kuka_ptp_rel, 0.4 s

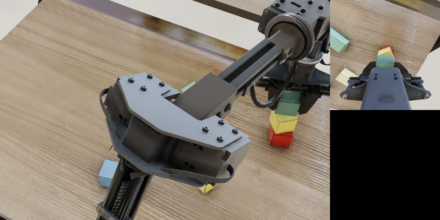R joints -13 33 -22 1 79 -31, 412 -96 92, 0 0 -100, 30 -95 0, 29. Camera -8 -120 588, 53 27 -80, 45 -89 0

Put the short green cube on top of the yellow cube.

PTP_REL {A1 0.00, A2 0.05, A3 0.31, A4 0.00, A5 -0.31, A6 0.01}
GRIP(0.0)
